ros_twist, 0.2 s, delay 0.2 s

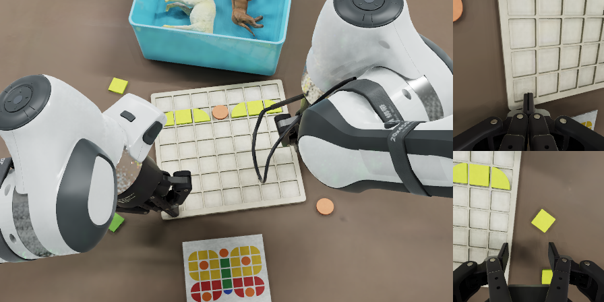R 449 -99 35, 8 4 -100, 33 -94 -1, 54. L 330 104 19, 7 -36 -93, 16 -92 37, 0. Camera -2 1 860, 46 3 -89, 7 -100 0

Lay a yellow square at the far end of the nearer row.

right_twist: {linear: {x: -0.012, y: -0.014, z: -0.045}, angular: {x: 0.01, y: -0.05, z: 0.00}}
right_gripper: {position: 0.054}
left_twist: {linear: {x: 0.000, y: 0.000, z: 0.000}, angular: {x: 0.00, y: 0.00, z: 0.00}}
left_gripper: {position: 0.000}
